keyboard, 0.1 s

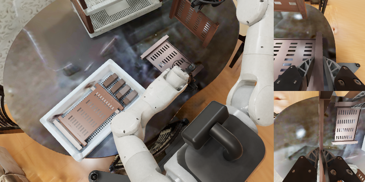R 287 957 804, -8 100 3, -75 -4 -66, 3. L 263 1133 526, 45 79 42, 68 0 -73, 22. Camera 1209, 0 93 37, 100 0 0

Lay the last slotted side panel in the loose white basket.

R> x3 L> r6 x22
